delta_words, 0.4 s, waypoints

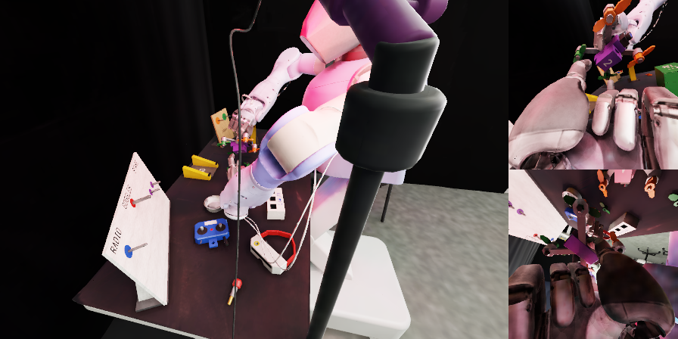R -59 403 796, -32 67 -68, 35 74 57, 28, tips -51 -71 199, -48 -108 200, -28 -74 101, -8 -76 93, 11 -84 84. L -67 441 735, -1 -58 82, 31 78 55, 52, tips -53 65 197, -52 128 197, -28 79 96, -7 80 91, 13 87 82. Camera 597, 0 55 83, 100 0 0

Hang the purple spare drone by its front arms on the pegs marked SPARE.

R left 1 down 1 near 5 tipnear 2 ccw 1 tipleft 1 close 8t500500500 L right 0 close 1t500500500i500500500
